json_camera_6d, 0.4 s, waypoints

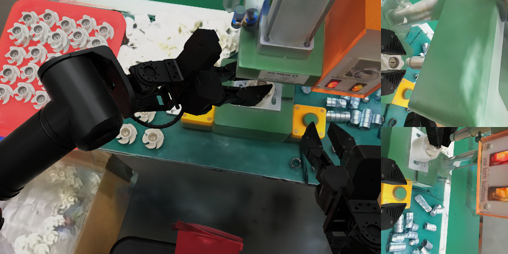R 246 8 680, 3 -62 79, 100 3 -1, 31. L 132 -85 689, 82 -12 56, 33 90 -29, 25. Camera 770, 0 -30 -95
{"right": {"position": [0.246, 0.008, 0.680], "rotation": [0.018, -0.786, -0.618, 0.999, 0.032, -0.011], "gripper": 0.031}, "left": {"position": [0.132, -0.085, 0.689], "rotation": [0.468, -0.428, -0.773, 0.335, 0.896, -0.293], "gripper": 0.025}}

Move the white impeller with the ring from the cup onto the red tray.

{"right": {"position": [0.246, 0.008, 0.680], "rotation": [0.018, -0.786, -0.618, 0.999, 0.031, -0.011], "gripper": 0.031}, "left": {"position": [0.036, -0.057, 0.670], "rotation": [0.458, -0.444, -0.770, 0.378, 0.881, -0.283], "gripper": 0.000}}
